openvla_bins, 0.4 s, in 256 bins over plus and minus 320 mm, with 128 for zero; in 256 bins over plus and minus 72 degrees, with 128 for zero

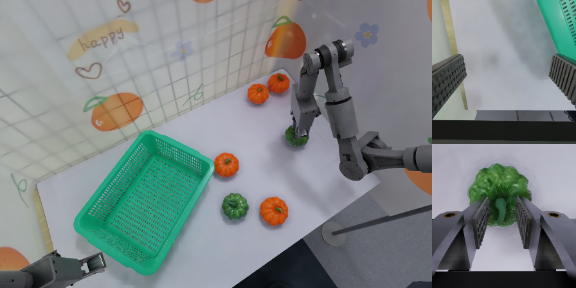R 274 -45 811, 21 41 89, 12 89 -44, 27. L -305 307 553, -1 45 89, 86 -45 23, 81. Camera 775, 0 -45 -89

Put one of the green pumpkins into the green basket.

127 129 130 128 128 128 52 128 128 128 128 128 128 255
